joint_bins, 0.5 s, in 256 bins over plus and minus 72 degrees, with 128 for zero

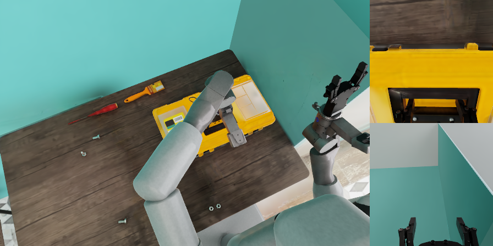R joints -3 12 10 -134 14 -33 0, 305 -286 591, 29 2 96, 5 -100 0, 70. L joints -112 -2 117 -61 -22 -36 -71, 457 -61 205, 2 -5 -100, 2 100 -5, 69. Camera 153 210 1118, 35 -16 -92, -42 -91 0

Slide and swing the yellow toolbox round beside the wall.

128 128 128 128 128 128 128 255 124 126 135 128 121 130 131 254
